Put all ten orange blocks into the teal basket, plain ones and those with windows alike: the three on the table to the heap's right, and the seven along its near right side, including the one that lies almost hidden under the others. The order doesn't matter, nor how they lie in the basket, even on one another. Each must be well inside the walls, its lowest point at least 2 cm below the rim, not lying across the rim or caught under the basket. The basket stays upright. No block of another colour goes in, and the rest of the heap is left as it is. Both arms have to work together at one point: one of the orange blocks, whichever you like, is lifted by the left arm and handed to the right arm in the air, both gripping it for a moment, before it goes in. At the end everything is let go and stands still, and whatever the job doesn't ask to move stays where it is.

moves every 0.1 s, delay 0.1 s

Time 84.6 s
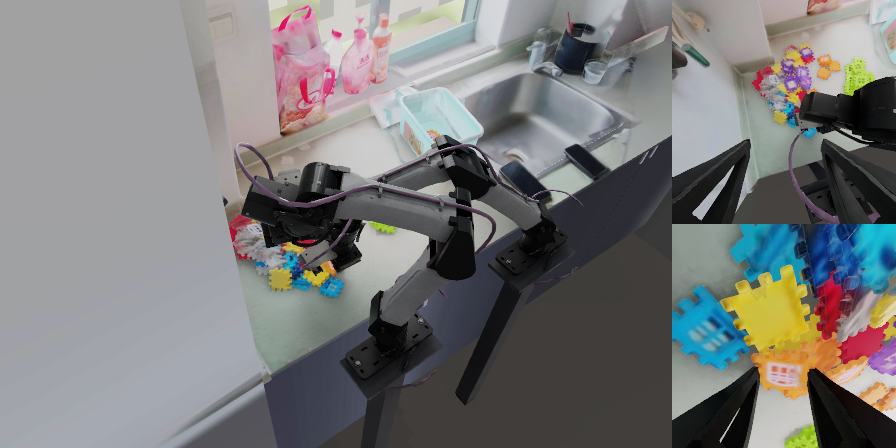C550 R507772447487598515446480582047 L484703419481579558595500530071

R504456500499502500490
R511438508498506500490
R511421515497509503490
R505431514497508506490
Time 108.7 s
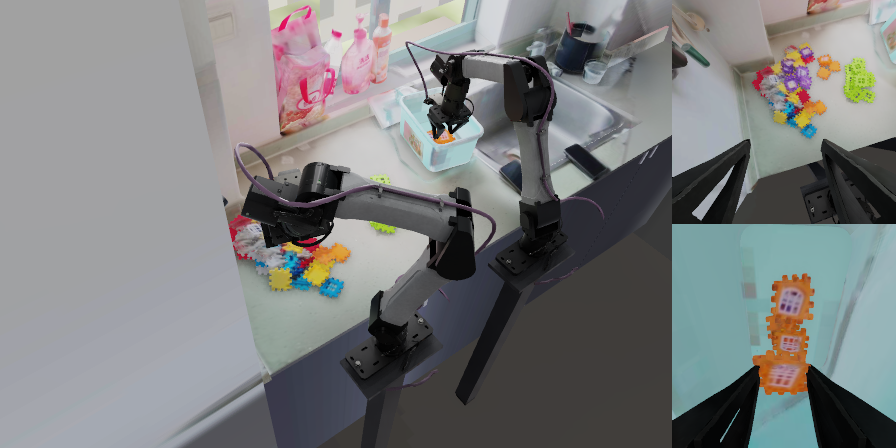C550 R584756551494600507590503543047 L484703419481579558595500530072

R504518511505503499490
R504515511505503499490
R504512511505503499490
R504510510505503499490
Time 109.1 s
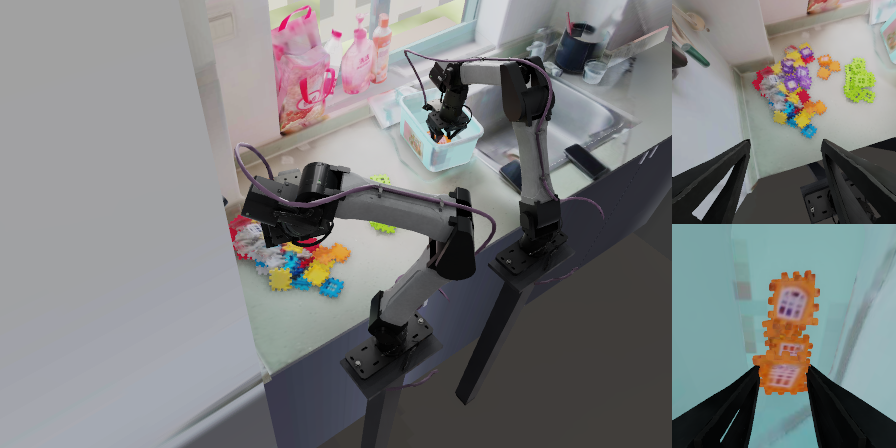C550 R584762551494600507590503543047 L484703419481579558595500530072

R504509509504503499490
R505510509504503499490
R505510508503503499490
R505507507503503499490
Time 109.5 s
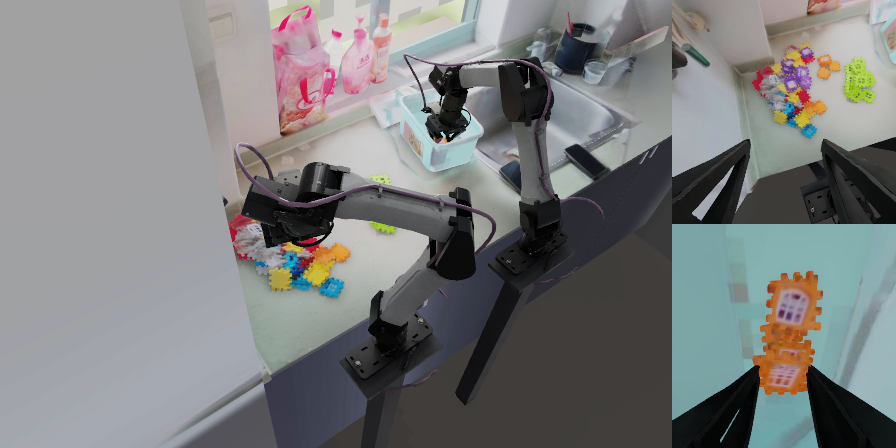C550 R584765552493599508590502543047 L484703419481579558595500530072

R505504508503503499490
R505502507503503499490
R505501507503503499490
R505501506503503499490
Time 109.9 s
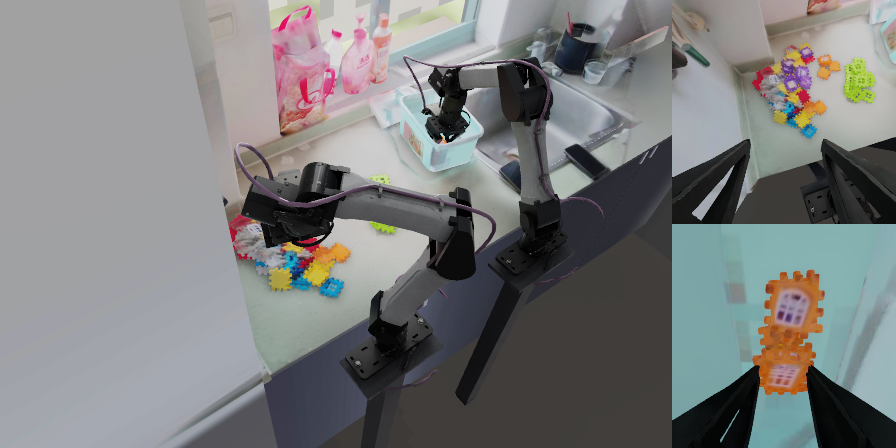C550 R584766552493599508590502543047 L484703419481579558595500530072

R505501506503503499490
R505501505503503499490
R503499505502502499490
R502498503
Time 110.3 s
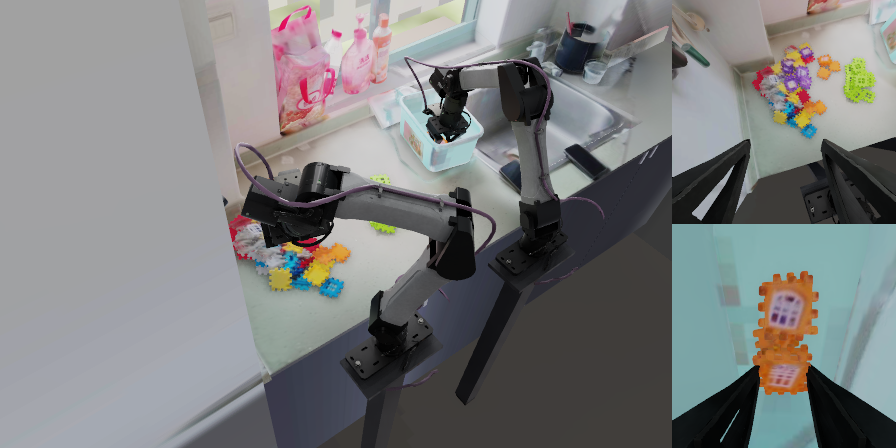C550 R585766553494599510591501541047 L484703419481579558595500530072

R500498502
R500498502
R499498501
R499498501
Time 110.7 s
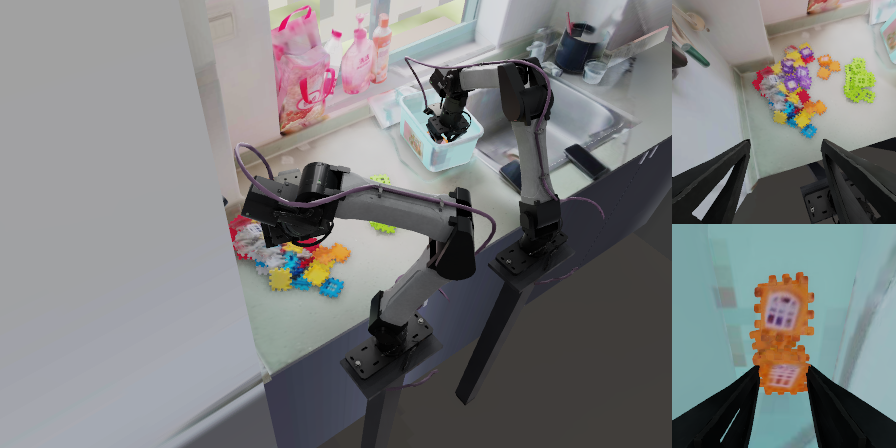C550 R585767554495599510591500540047 L484703419481579558595500530072

R499498501
R499498501
R499498501
R499498501
R499498501
R499498501501500500514
R499498502501500500510
R499498501501500500509
R499498501
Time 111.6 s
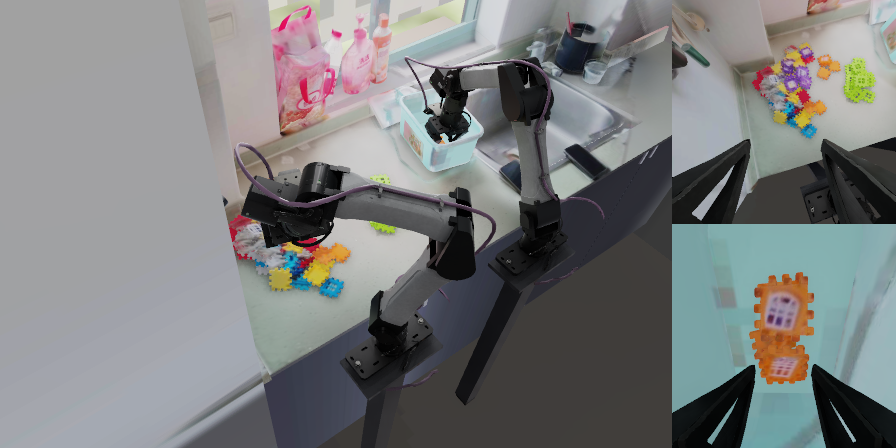C550 R585766554495599511591500540057 L484703419481579558595500530072

hold
hold
R499477500
R499455500
R499435499
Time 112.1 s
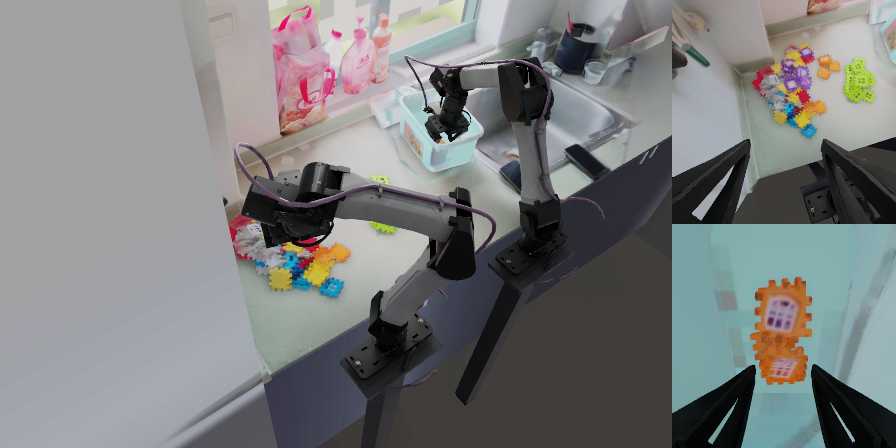C550 R585764555495599512592500540057 L484703419481579558595500530072

R500425494
R495427480498498499500
R490435468496496498500
R482458455494494498500
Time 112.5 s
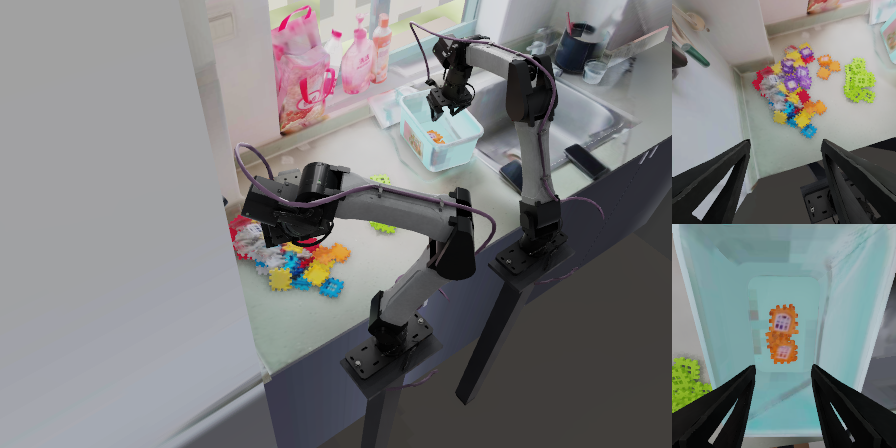C550 R583742558493598517592500540057 L484703419481579558595500530072

R476476450494493498500
R476487451494494498500
R476495454495495498500
R476499456496495498500
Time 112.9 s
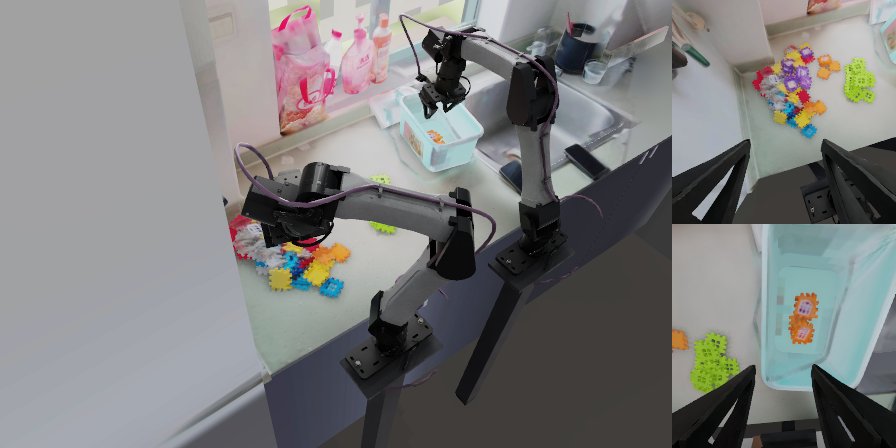C550 R574733546492599514588500547057 L484703419481579558595500530072

R476500457497495498500
R475500458498496499500
R475500460499496499500
R476501461500496499500
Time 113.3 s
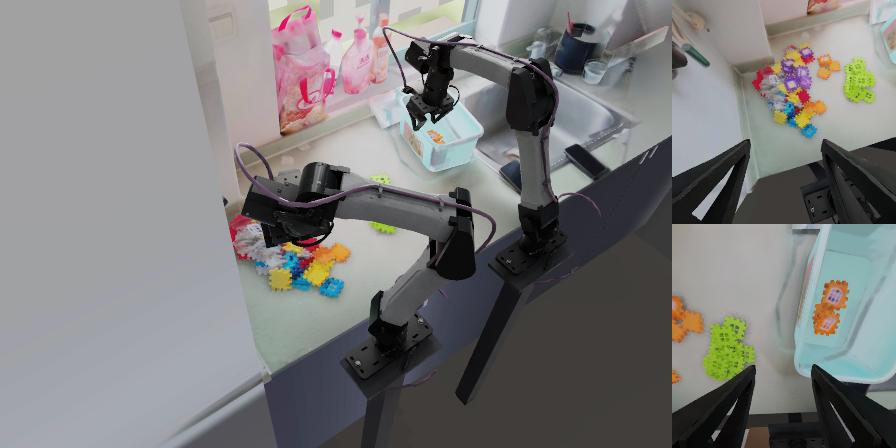C550 R565734533493599510585500553057 L484703419481579558595500530072

R475503463500496500500
R475505463500497500500
R475505465500497500500
R475507465501498500500
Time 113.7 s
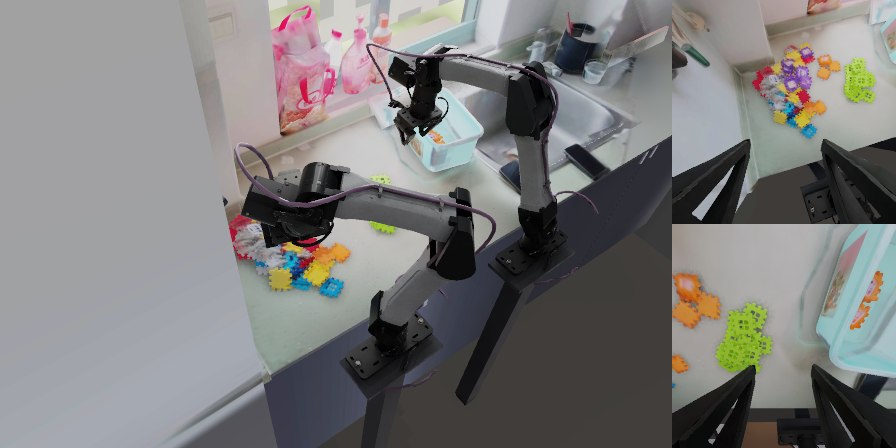C550 R556735521494599508581500558057 L484703419481579558595500530072

R474508466501498501500
R475510466501498500500
R475509467501498501500
R475511467501498500500
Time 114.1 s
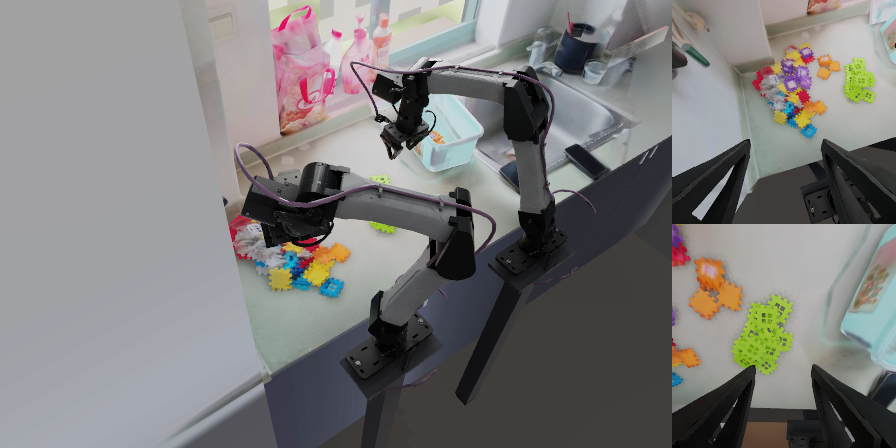C550 R547738510493599509578500562057 L484703419481579558595500530072

R475515466500498499500
R475518466
R475522467499499498500
R474522468500499498500
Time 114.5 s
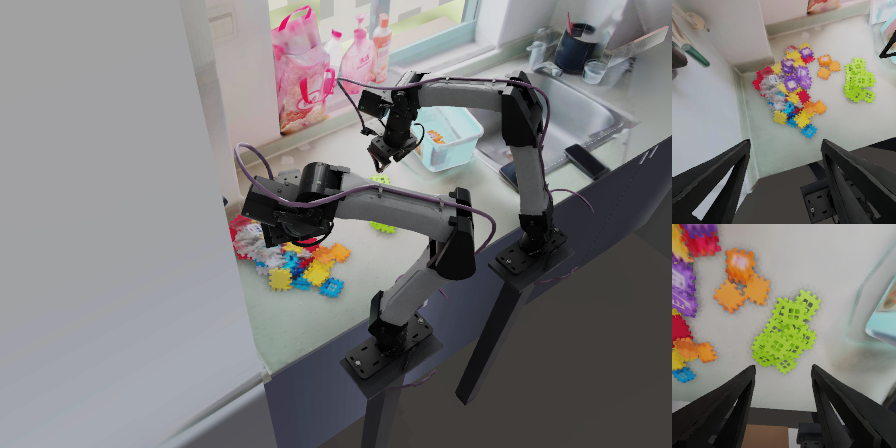C550 R538739499491599509576501565057 L484703419481579558595500530072

R473519469500499498500
R471517469501499499500
R470516469501499500500
R472517468
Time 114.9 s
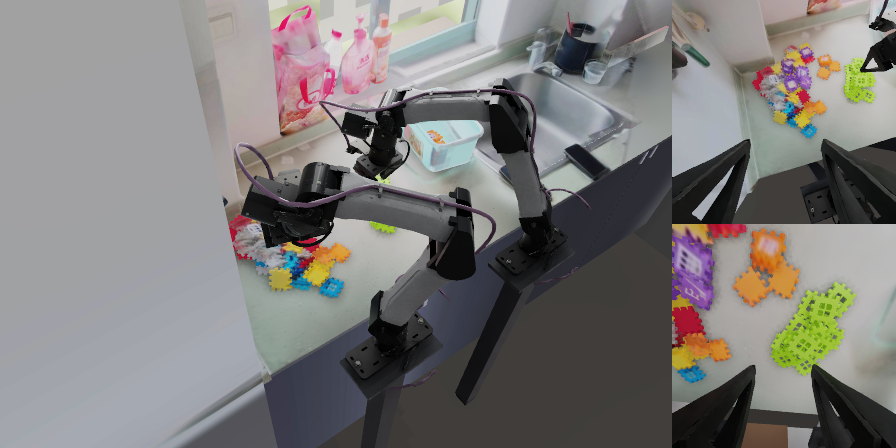C550 R529744488491599509574500568057 L484703419481579558595500530072

R472517468501499499500
R472517469
R473518468501499498500
R474518468
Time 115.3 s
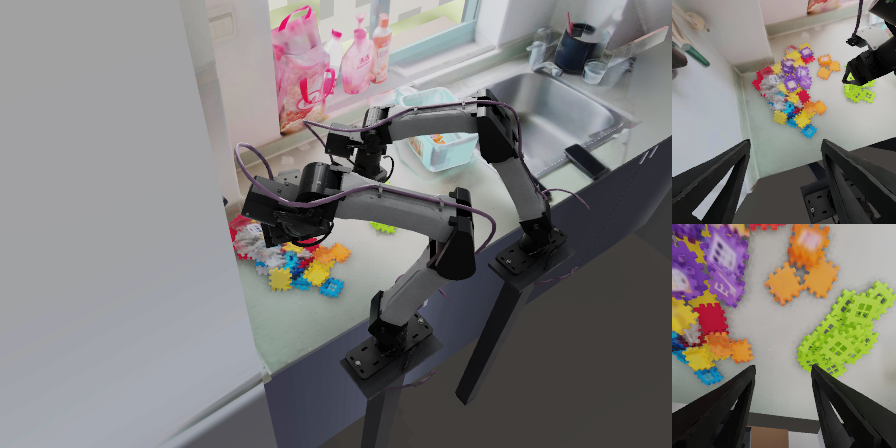C550 R519748477489599509572501570057 L484703419481579558595500530072

R477519468500499497500
R478520468500499497500
R480520468501499496500
R482519470501499496500
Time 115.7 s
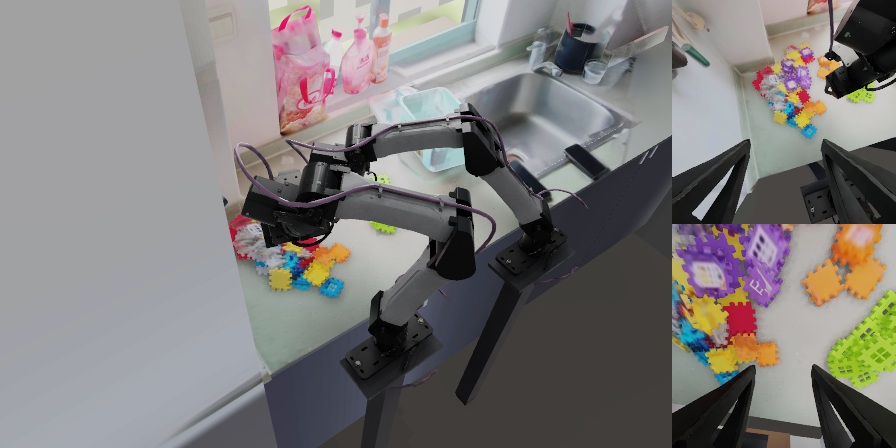C550 R509751467487599509570503571057 L484703419481579558595500530072

R490517477501499496500
R495518483501499495500
R498519488501500495500
R496519489501500495500
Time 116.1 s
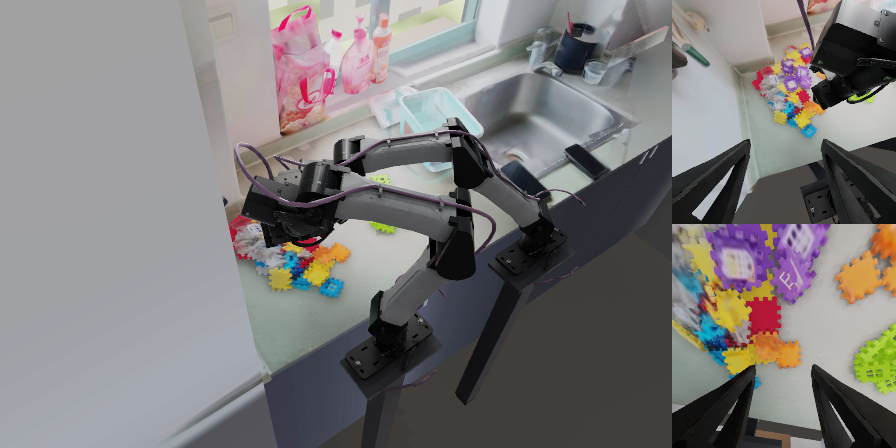C550 R503754459486599508569503572057 L484703419481579558595500530072

R499520489501499495500
R500518489501498495500
R502516491501499496500
R501515492501499496500
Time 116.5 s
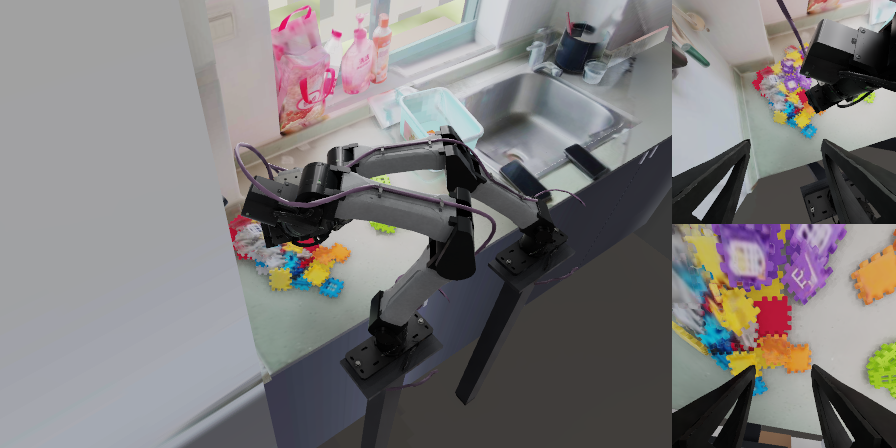C550 R500757456487599508569503573057 L484703419481579558595500530072

R501515493501499496500
R500516492501499496500
R502516493501499496500
R504514494502499496500
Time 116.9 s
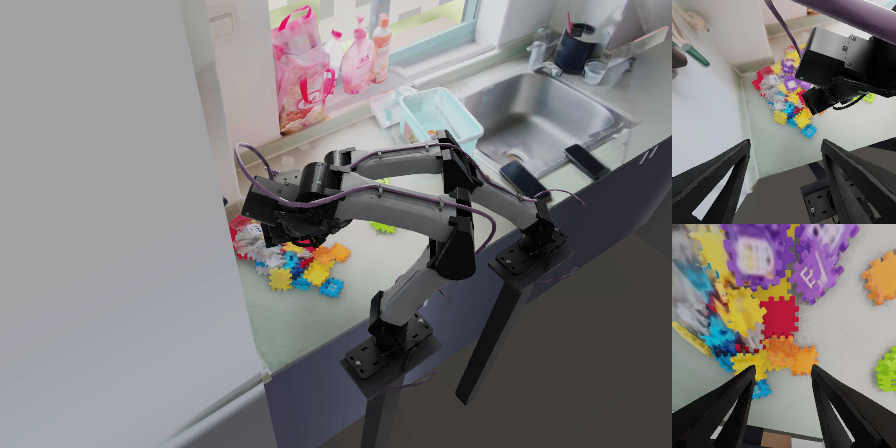C550 R498759454487599508568503573057 L484703419481579558595500530072

R505511496502499496500
R505511498501499496500
R505511498501499496500
R505511498501499496500
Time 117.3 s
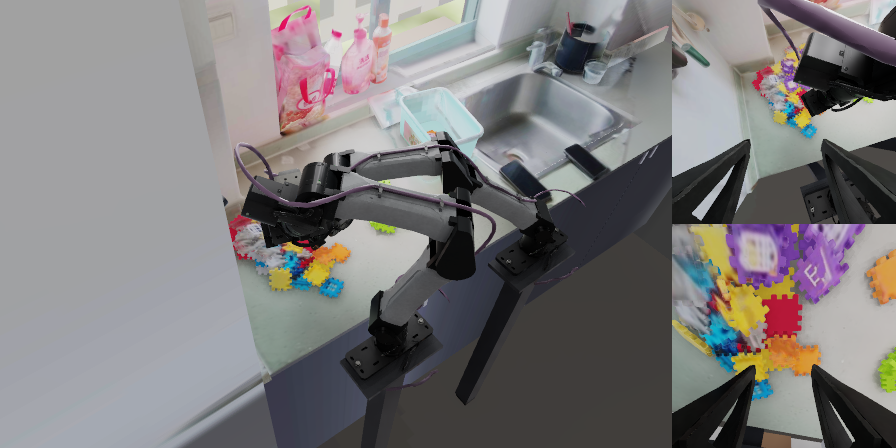C550 R498759454487599508568503573057 L484703419481579558595500530072

R505510498501499496500
R504506498
R502501499
hold
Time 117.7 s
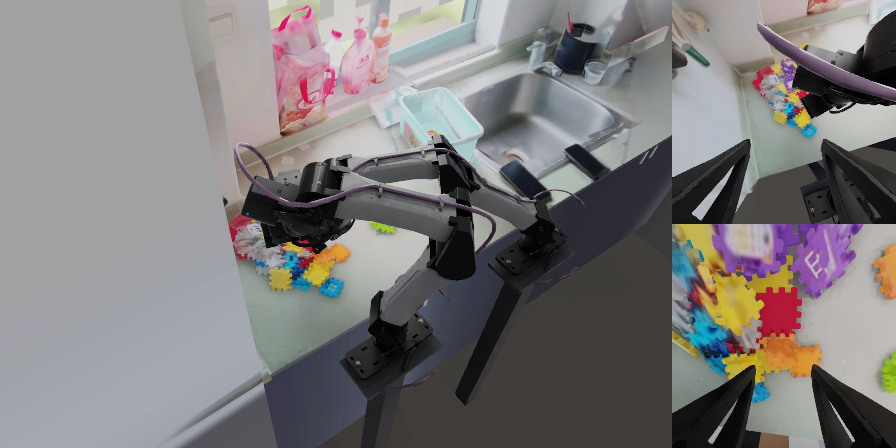C550 R500762453491599509568500574057 L484703419481579558595500530072

hold
R499498501
R499498501
hold
hold
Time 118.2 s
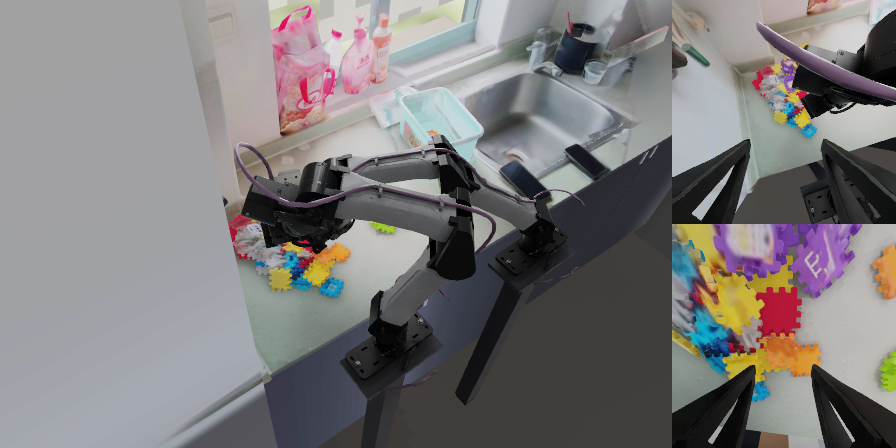C550 R500762453491599509568500574057 L484703419481579558595500530072

hold
R500508500
R500515500
R500520499500499499500
R500519499
R498517499
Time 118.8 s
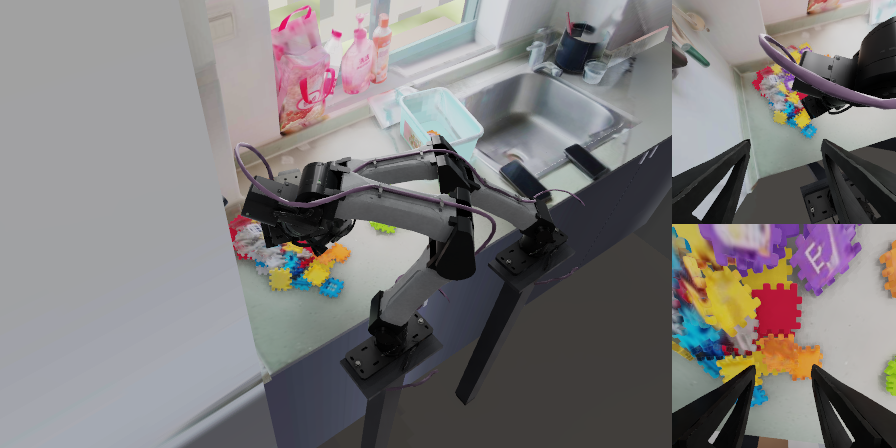C550 R500765453491599509568499574057 L484703419481579558595500530072

R500519499
R500519498500498499500
R500519498
R500518498
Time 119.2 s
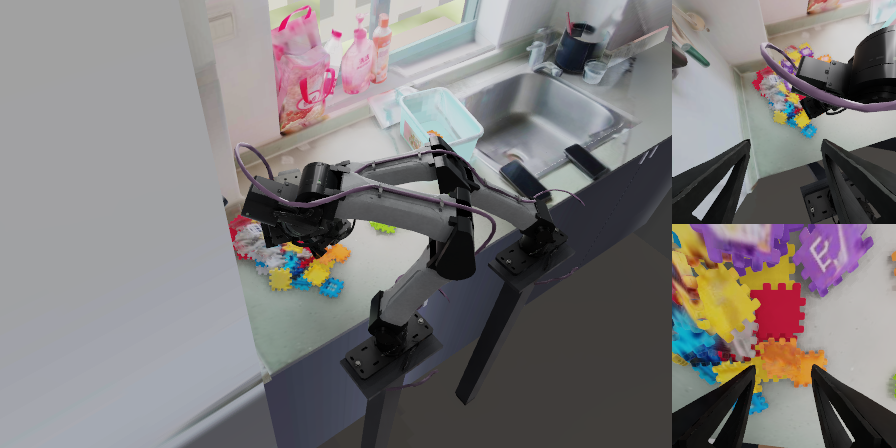C550 R500767453491599509568499574057 L484703419481579558595500530072

R501517498
R501514498
R501512498
R502510498
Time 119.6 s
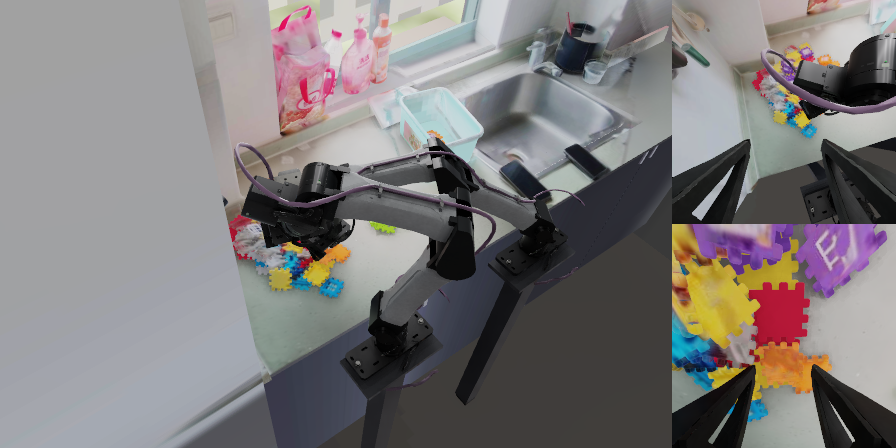C550 R499769453490599509567500574057 L484703419481579558595500530072

R502510498
R502510498
R502510498
R503510498
R504510499
R504510498499499497500
R504510498499499497500
R504510498499499497500
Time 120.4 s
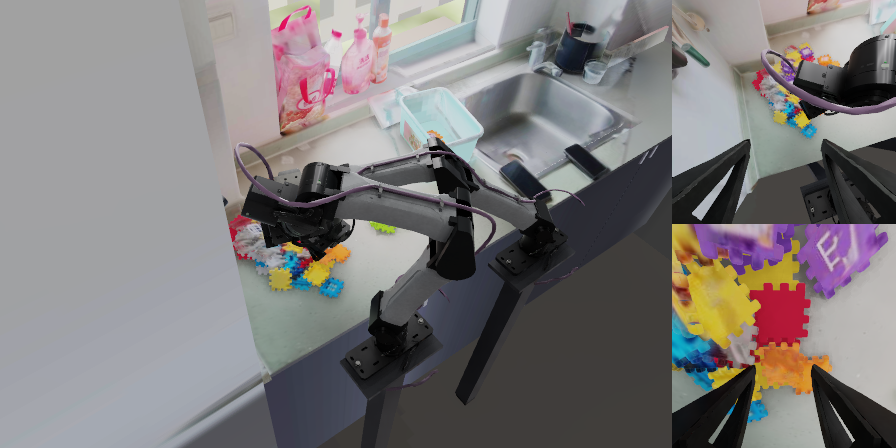C550 R499770453490599509567500574056 L484703419481579558595500530072

R503510498
R503510498
R503512498
R503515498
R503515498
R504516498499499497500
R504515498499499497500
R504515498499500497500
R504516498499500497500
R504515498
R504515498499500497500
R504516498
R504515498
R504515498
R505515498499500497500
R504515498499500497500
R504516498499500497500
R506501497499500496500
R508486496498499494500
R507486496498499495500
R506487496498500496500
R506488497498500497500
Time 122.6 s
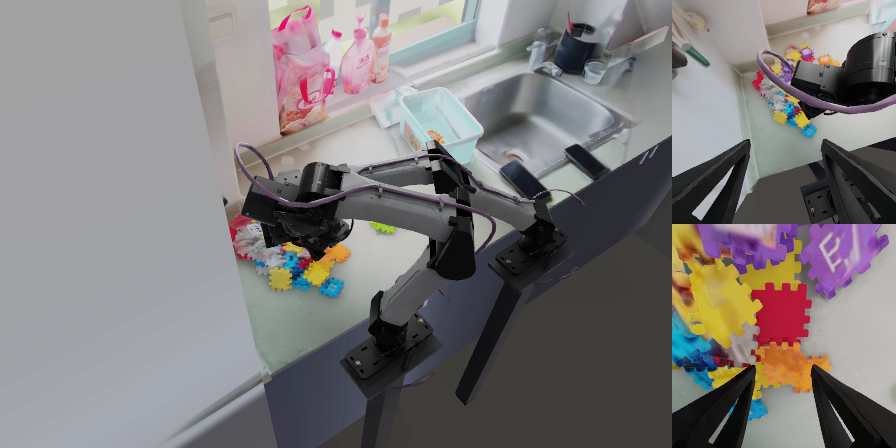C550 R499769453493599509566498575056 L484703419481579558595500530072

R503488497
R501489497
R501490497
R499490497
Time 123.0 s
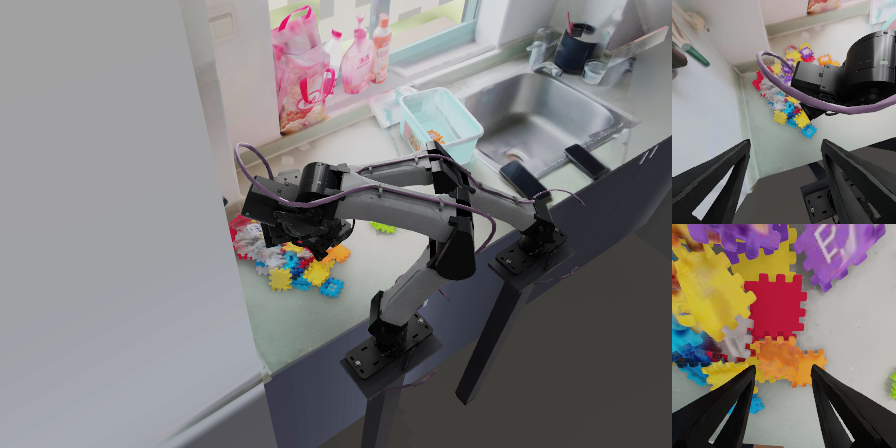C550 R501769453496599509566496575056 L484703419481579558595500530072

R498491498
R498494499
R499496500
R499497500
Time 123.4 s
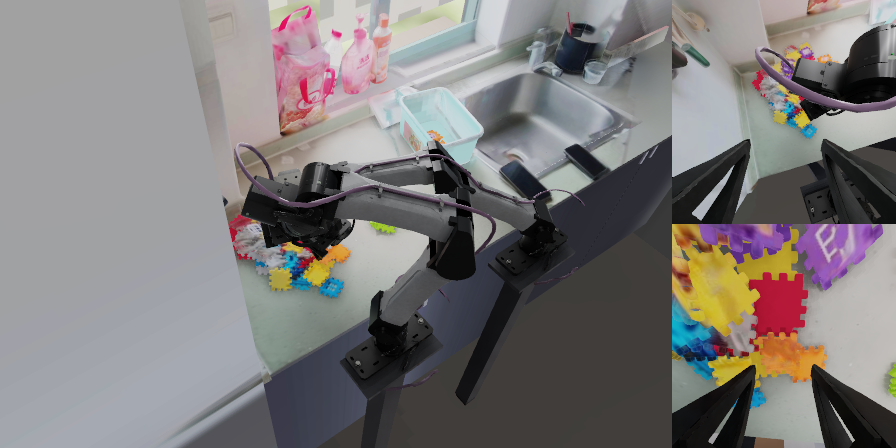C550 R501767452496600508566497575056 L484703419481579558595500530072

R499497501
R499497501
R499498501
R499498501
R499498501
R499498501
R499498501
R499498500
R499498501
R499498500
R497488502501500503500
R495479503502501505500
R495480502502501505500
R496484502502501504500
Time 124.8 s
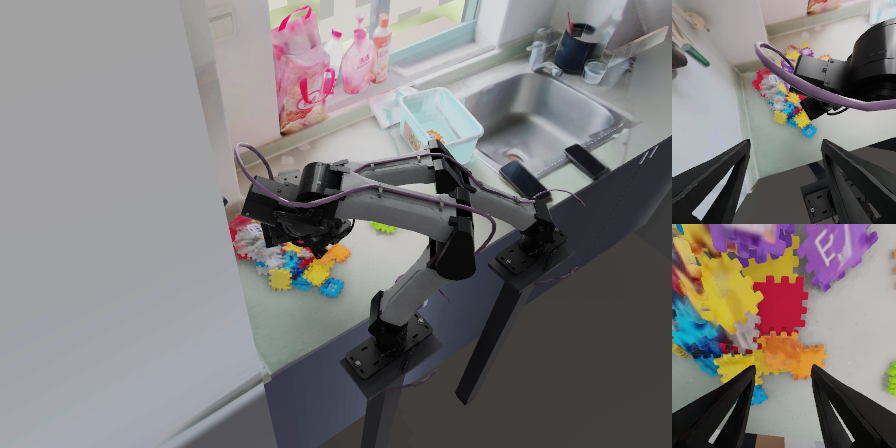C550 R500765452494600507566499575056 L484703419481579558595500530072

R498492503
R500498503
R500499503
R500498503
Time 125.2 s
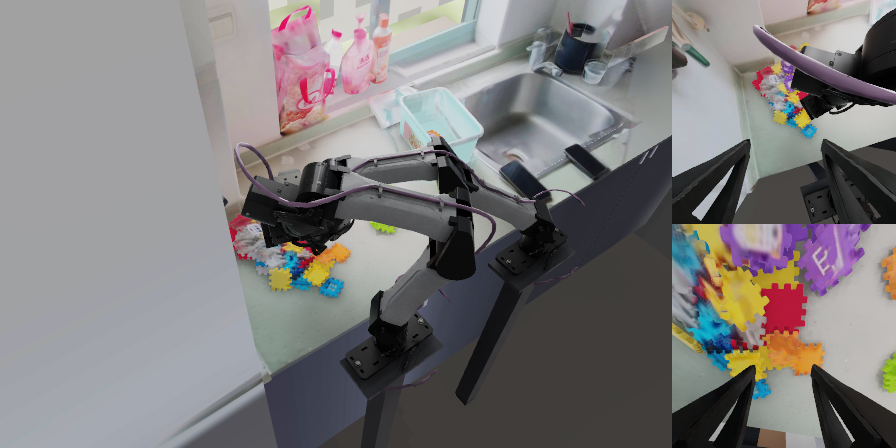C550 R500762452491599507566500575056 L484703419481579558595500530072

R499497502
R499497502
R499498501
R499498500
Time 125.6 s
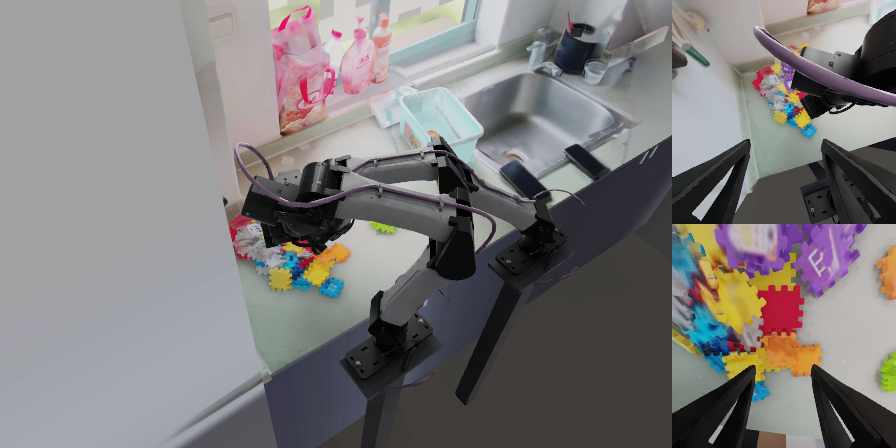C550 R500762453492599509566499575056 L484703419481579558595500530072

R499498499
R499498499
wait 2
R500507499
R500513499
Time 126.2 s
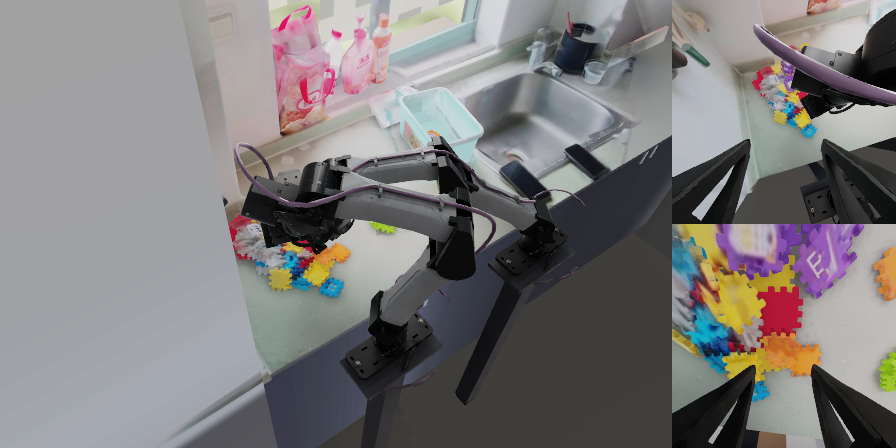C550 R499762453491599509567499575056 L484703419481579558595500530072

R500518499
R500519499
R499517499
R499516499
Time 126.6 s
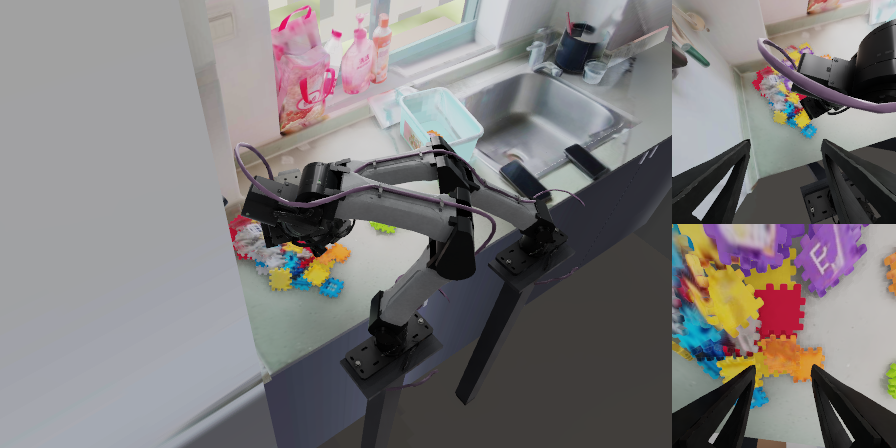C550 R500766453491599509566499575056 L484703419481579558595500530072

R499515499
R500516499
R501517499
R503517500
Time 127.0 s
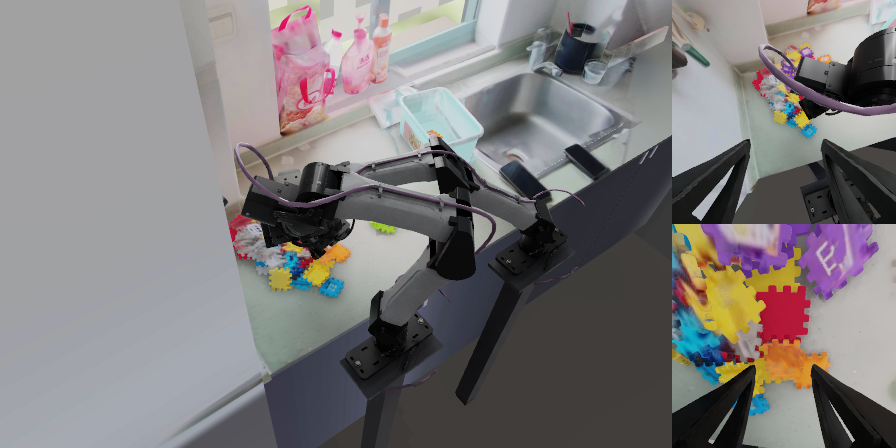C550 R499768453489599509566500575056 L484703419481579558595500530072

R503514500
R503513500
R503511500
R503511500
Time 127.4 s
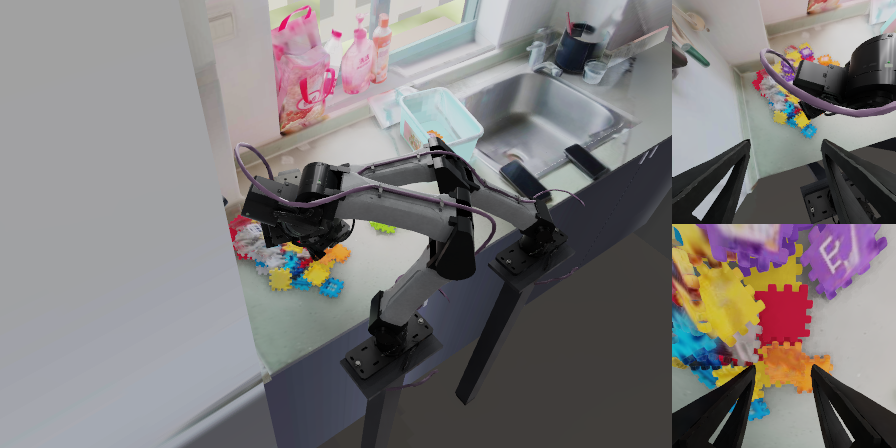C550 R499769453489599509566500575056 L484703419481579558595500530072

R504511500
R504511500
R504511500
R503509500
R503507500
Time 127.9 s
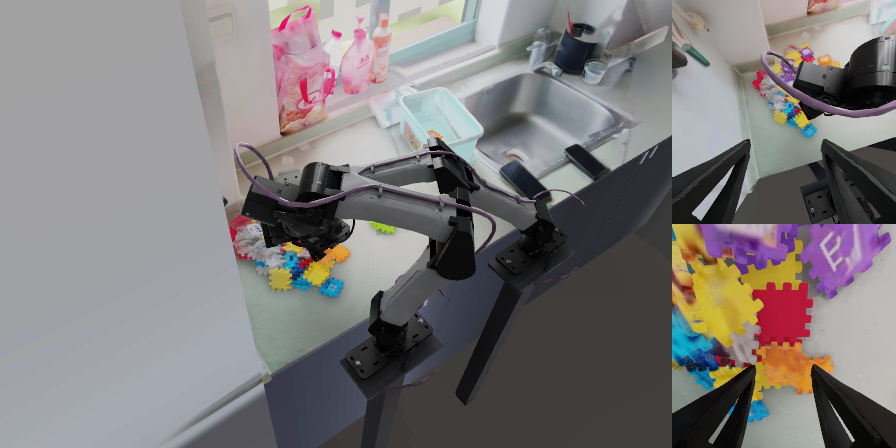C550 R499770453489599509566500575056 L484703419481579558595500530072

R502507500
R502507500
R502507500
R502507500
R502507500
R502507500
R502506500
R502506500
R502506500
R502506500
R502506500
R502506500
R502509500
R502512500
R502512500
R503512500
R504512500
R504512500
R504512500
R504512500
R504512500
R504512500
R504512500
R504512500
R504512500
R504512500
R504512500
R504489500
R504467500
R502467500
R502469500
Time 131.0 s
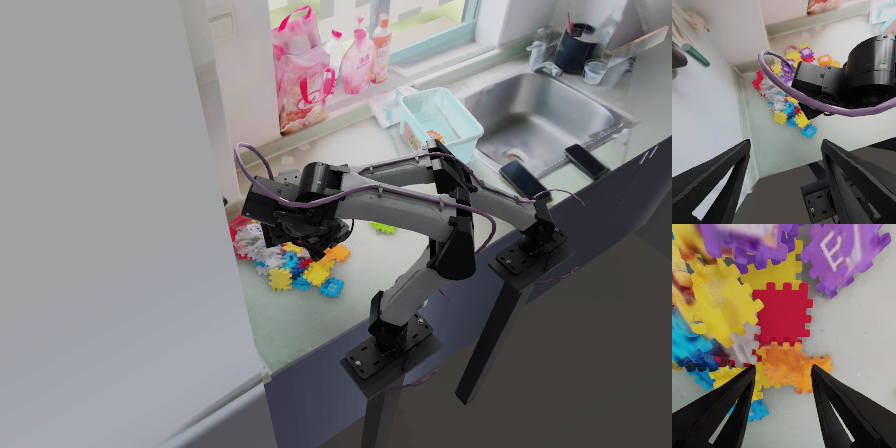C550 R499769453491599509566499575056 L484703419481579558595500530072

R503474500
R502478500
R499478499499500503500
R497478500499500504500
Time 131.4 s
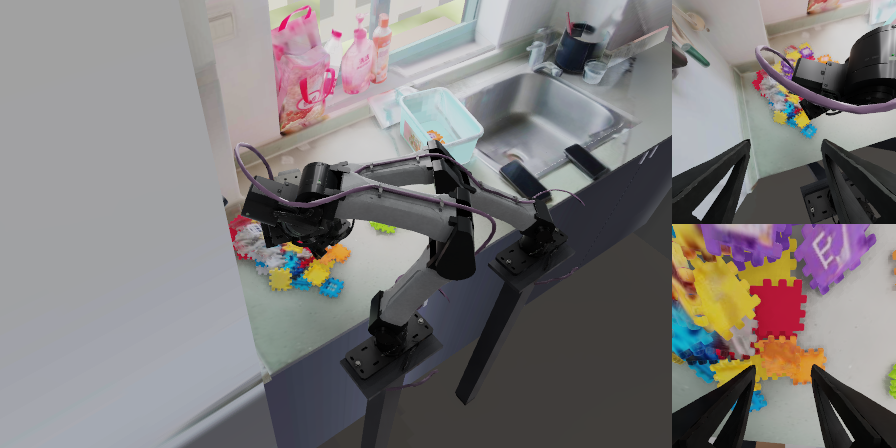C550 R500767453494599510566497575056 L484703419481579558595500530072

R496478500499500504500
R495479499499500505500
R495480499499500505500
R496484499499500504500
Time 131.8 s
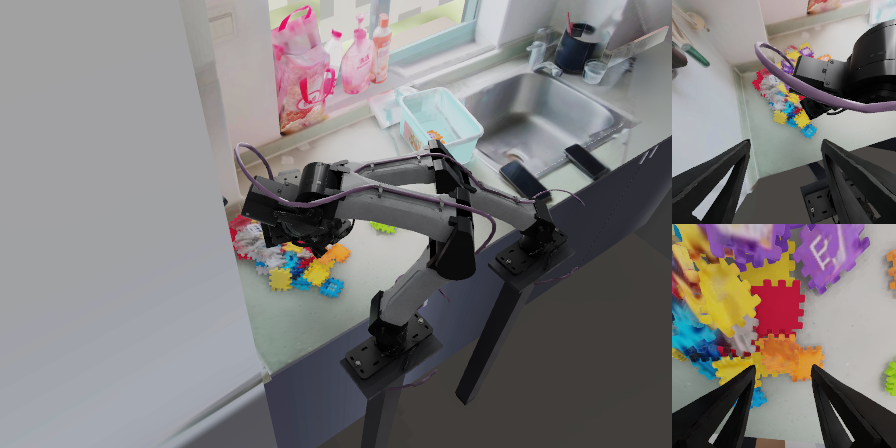C550 R500765453494599510566497575056 L484703419481579558595500530072

R498490499
R499498500
R500503500
R501504500
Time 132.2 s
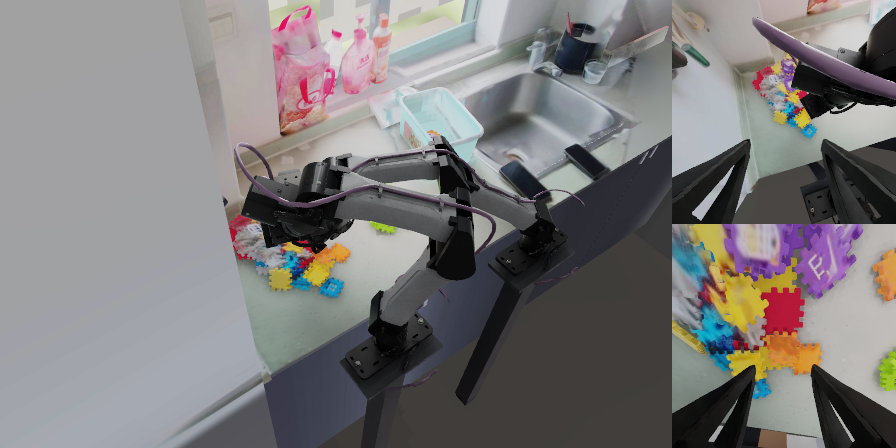C550 R499761452490599509566500575056 L484703419481579558595500530072

R501504500
R500503500
hold
hold
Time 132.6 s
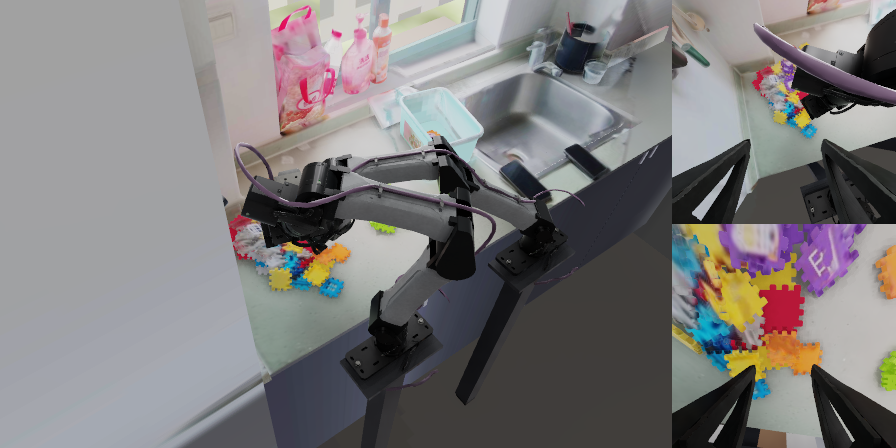C550 R500762452491599509566500575056 L484703419481579558595500530072

hold
R499508501
R499514500
R500519500
R500517500
R498513501
